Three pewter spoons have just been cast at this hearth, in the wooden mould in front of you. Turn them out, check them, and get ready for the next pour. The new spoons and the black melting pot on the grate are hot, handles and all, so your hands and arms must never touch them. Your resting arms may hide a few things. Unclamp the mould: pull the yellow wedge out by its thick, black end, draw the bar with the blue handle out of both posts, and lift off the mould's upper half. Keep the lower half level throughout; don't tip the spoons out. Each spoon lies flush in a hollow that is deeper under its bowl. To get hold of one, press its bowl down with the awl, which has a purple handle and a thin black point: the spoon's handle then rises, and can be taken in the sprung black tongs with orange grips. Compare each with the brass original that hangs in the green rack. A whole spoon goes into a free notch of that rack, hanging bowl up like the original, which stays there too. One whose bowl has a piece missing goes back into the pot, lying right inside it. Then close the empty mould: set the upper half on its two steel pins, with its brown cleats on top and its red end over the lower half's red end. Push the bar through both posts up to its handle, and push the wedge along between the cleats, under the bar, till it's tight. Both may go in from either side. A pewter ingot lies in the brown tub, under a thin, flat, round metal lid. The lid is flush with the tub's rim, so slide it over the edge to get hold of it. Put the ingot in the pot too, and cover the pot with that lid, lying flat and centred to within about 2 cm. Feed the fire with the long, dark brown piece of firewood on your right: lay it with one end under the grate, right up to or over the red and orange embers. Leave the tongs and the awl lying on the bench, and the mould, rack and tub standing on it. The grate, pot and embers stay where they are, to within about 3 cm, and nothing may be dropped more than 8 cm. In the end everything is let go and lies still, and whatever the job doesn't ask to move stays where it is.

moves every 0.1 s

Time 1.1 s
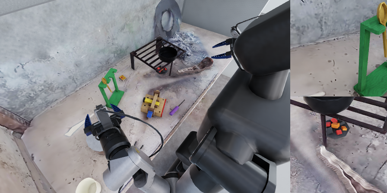C554 R607625423422556529535499594102e690591345 L450628322449526582585503552102e530652244

L501500500499501500500e499499498
L502502500497502502500e496496492
L504504499493505503500e492492483
L508508498489508504500e487487475
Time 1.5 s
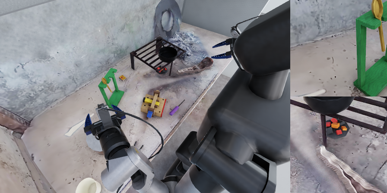C554 R607625423422556529535499594102e690591345 L451629321452530583588509547102e527649239

L511510496486510505500e484481469
L514515495483512505500e482475465
L516519492480514505500e480468462
L518524489478515504500e479462462
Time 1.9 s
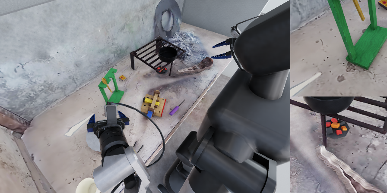C554 R607625423422556529535499594102e690591345 L457634320463544582593524529102e520641227

L521528486476516503500e479456464
L523530482475517502500e479450467
L525532477475517501500e480446472
L525532472474516499500e480443478
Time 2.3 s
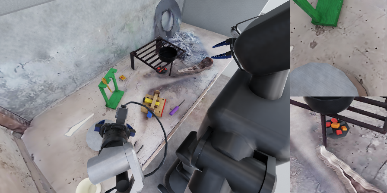C554 R607625423422556529535499594102e690591345 L467647311481573566595531492102e510618213

L525531468474516497500e480442486
L524529465474515496500e481442493
L523526463476513496500e483445499
L521521463478512496500e486450504
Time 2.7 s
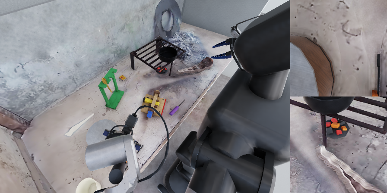C554 R607625423422556529535499594102e690591345 L476656299495591542592521465102e504597210

L519517465480510495500e487456508
L516512469482509495500e488463511
L513509474485507496500e491471511
L509506480489504497500e494479509
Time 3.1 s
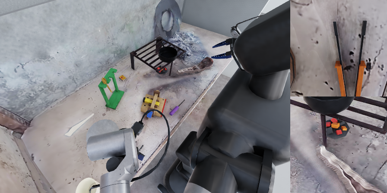C554 R607625423422556529535499594102e690591345 L483662286506598517586503450102e499581214

L506504487494502498500e497488505
L502502494e499495502
hold
hold
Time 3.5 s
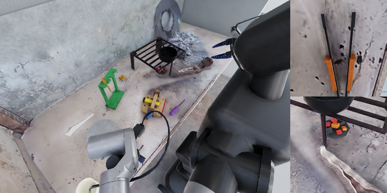C554 R607625423422556529535499594102e690591345 L484662283507599513586500449102e498578215

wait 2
R497500500e500501502
R488502499500497502500e500502506
R474503496501494505500e499504512
R462505494500493508500e498507518
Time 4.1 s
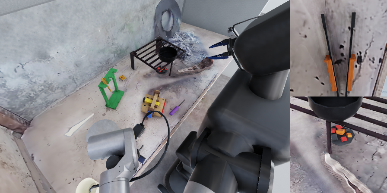C554 R600626423418552526530500595102e690593349 L484662283507599513586500449102e498578215

R453506489500491509500e497509523
R446506485500489510500e495509528
R441506480499488511500e493508532
R440507475499488511500e491508534
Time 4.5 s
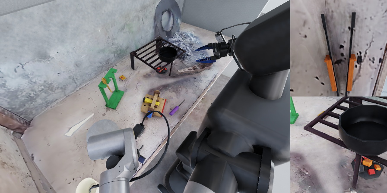C554 R578628417409539514516503599102e688596360 L484662283507599513586500449102e498578215

R441507470499489510500e489506535
R445509466498490509500e487504535
R450511464498491507500e486502535
R457514464498492504500e484500534
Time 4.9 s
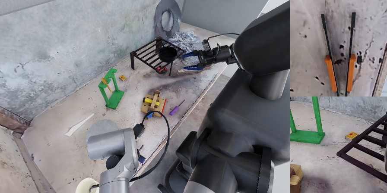C554 R556632405404528502503505600102e683597374 L484662283507599513586500449102e498578215

R465516464499493502500e484497532
R473519467499495500500e484494529
R480522471500497498500e484492527
R487523475501498497500e485491524
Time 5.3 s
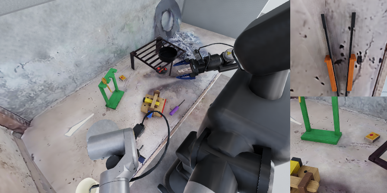C554 R546639394404528497498505600102e676595385 L484662283507599513586500449102e498578215

R494524479502498495500e486490520
R499524484502499494500e488489517
R502521488502500495500e490491513
R503517492502501495500e492492510
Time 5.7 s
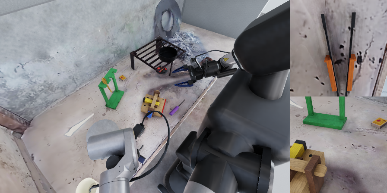C554 R545649388406535498499502600102e672591391 L484662283507599513586500449102e498578215

R504513495502500496500e494493507
R503507496e497496504
R501503499e498498502
hold
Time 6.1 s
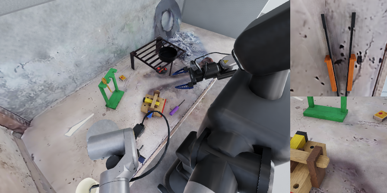C554 R546651387407537498499501600102e671590393 L484662283507599513586500449102e498578215

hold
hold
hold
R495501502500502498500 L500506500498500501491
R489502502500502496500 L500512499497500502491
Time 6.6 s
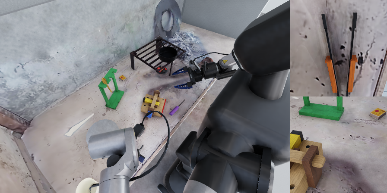C554 R546652388408538500501501600102e669588395 L484663284507599512586500449099e498576216

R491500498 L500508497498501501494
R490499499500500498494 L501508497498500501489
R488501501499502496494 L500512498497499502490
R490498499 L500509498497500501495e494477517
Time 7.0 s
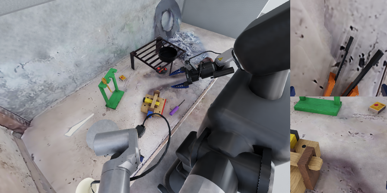C554 R541653389410544502503502600097e661585401 L484668283504600509586501449085e495569222

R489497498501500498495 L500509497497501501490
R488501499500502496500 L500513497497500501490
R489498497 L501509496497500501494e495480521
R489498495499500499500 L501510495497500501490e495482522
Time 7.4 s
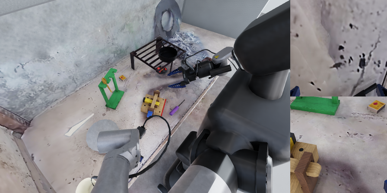C554 R538653389412547504505501600093e657586404 L484671282503600506586500449075e493561229

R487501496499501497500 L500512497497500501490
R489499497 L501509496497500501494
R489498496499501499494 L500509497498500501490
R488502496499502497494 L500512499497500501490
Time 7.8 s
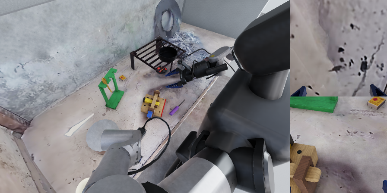C554 R534654388414551506508502600089e651588407 L484676282501600503586501449060e491557237

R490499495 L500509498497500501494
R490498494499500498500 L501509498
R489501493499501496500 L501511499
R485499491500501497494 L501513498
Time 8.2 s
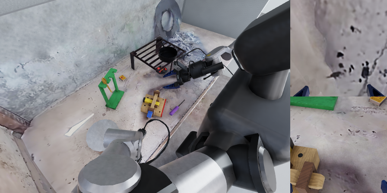C554 R530654387417555507510502599086e645591409 L484680282500600501586500449057e488557244

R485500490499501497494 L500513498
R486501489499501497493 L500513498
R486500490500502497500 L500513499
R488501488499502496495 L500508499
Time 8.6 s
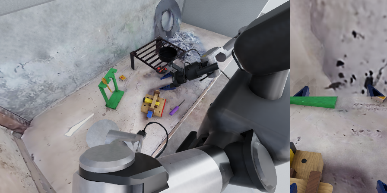C554 R525655384420559510513502599078e637596411 L484685282500600501586500449057e486558248

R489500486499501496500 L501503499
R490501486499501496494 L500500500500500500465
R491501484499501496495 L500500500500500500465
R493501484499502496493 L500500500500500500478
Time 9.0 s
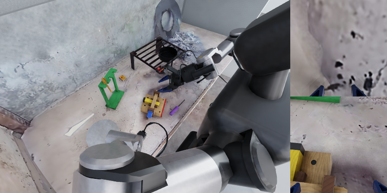C554 R522656379425565512517502599070e625600412 L484685281500600501586500449025e486559248

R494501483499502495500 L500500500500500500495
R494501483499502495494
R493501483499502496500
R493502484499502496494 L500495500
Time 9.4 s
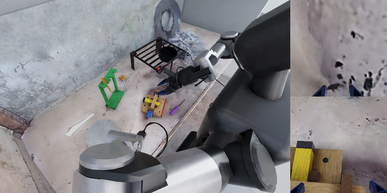C554 R520657374430570514521502598064e615603411 L484685281500600501586500449022e486559248

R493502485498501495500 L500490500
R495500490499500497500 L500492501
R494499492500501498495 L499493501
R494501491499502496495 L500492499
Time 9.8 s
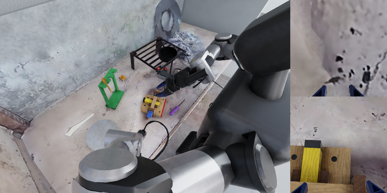C554 R518658369435575515524501597057e606605409 L484682281500600501586500449022e488557246

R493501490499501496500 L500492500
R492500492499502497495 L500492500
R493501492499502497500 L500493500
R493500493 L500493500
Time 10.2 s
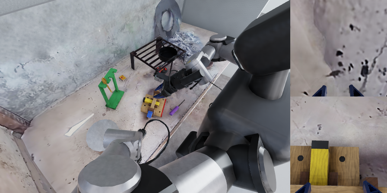C554 R516659367439578516526501596051e599605407 L484679281500600501586500449022e489557243

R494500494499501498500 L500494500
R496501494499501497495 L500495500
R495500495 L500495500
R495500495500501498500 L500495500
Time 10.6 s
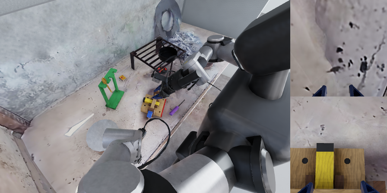C554 R514659365442580516528501596047e594605405 L484677281500600501586500449022e490556241

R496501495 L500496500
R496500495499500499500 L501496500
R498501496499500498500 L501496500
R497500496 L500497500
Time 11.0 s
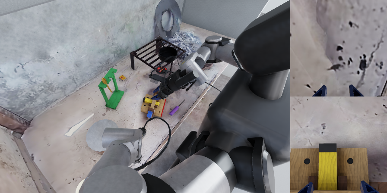C554 R513659364444581517529501596046e592605404 L484676281500600501586500449022e490556239

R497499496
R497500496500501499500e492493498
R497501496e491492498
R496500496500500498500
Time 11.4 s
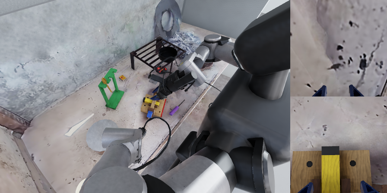C554 R512660363446582517530500595046e589603403 L484675281500600501586500449022e491556239

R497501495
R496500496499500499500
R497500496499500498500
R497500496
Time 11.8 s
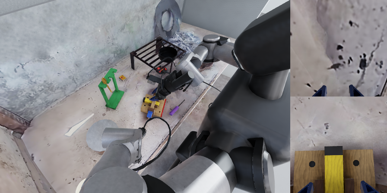C554 R511660363448584517531500595046e587603402 L484675281500600501586500449022e491556239

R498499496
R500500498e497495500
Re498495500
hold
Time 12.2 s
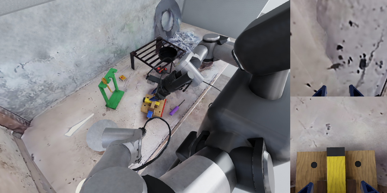C554 R510660362448584517531500595046e586602402 L484675281500600501586500449022e491556239

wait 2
Le500500500
L499499500500503500500e500502497
L497497500500506501500e501504494
L495495501500509501500e501505491
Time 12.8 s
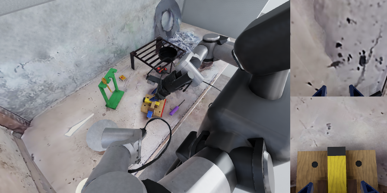C554 R510660362448584517531500595046e586602402 L483675281500600500583500444022e491557237

L494494502501512501500e502507488
L492493502501513501500e503509486
L491491501500514501500e503510484
L491490499500516501500e504511483
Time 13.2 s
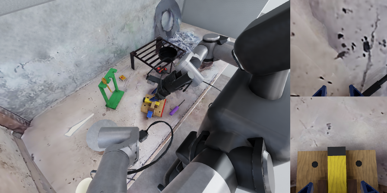C554 R510660362448584517531500595046e586602402 L480672281499600500571501429022e492560232

L492489497500517500500e505512482
L491488497501517500500e506513481
L491488496501517501500e507514481
L491487494500517501500e507514482
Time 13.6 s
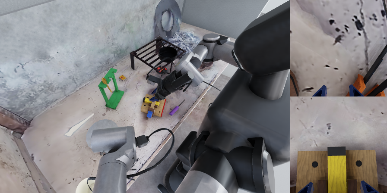C554 R510660362448584517531500595046e586602402 L477666279499600500546501411022e495566223

L492487492500517500500e508513484
L493488491500516499500e508514484
L494488491501515500500e508514485
L495489492501513500500e508513486
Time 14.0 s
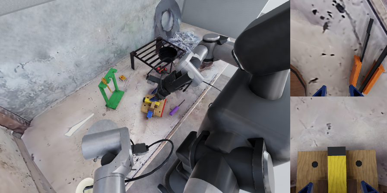C554 R510660362448584517531500595046e586602402 L474662275499600500525501403022e498571218

L496491490500512499500e507512489
L496492492500510500500e506510491
L497493493501508500500e506508492
L498495495501506500500e505506494
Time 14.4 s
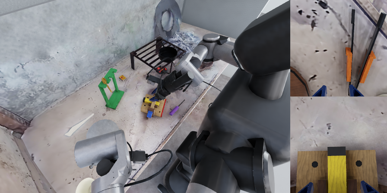C554 R510660362448584517531500595046e586602402 L473659271500600500508500400022e501576213

L499498496500503500500e502504497
L499499498e500501499
hold
hold
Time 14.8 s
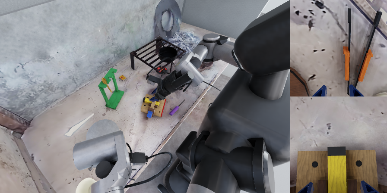C554 R510660362448584517531500595046e586602402 L473658270500600500506500400022e501577213

hold
hold
L497511496500502500510
L494522491500505500510
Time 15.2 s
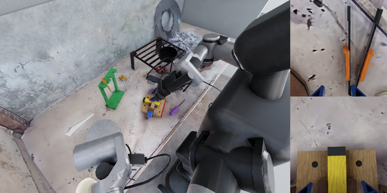C554 R510660362448584517531500595046e586602402 L472660270500600501504501400026e501577213

L495527487499505499516
L495526487499505499511
L495527488499506500516
L496527489500506500512
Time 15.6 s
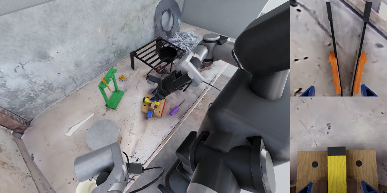C554 R510660362448584517531500595046e586602402 L469672265500600501494501400048e501576213

L498523491499504499509
L499518493e493489510
L499515496
L501514497
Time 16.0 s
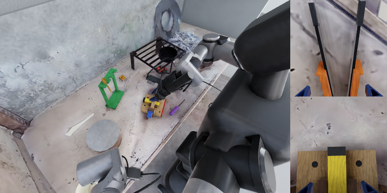C554 R510660362448584517531500595046e586602402 L469679264501600500491500400054e498572217

L501513498
L501513498
L501513497
L501514497
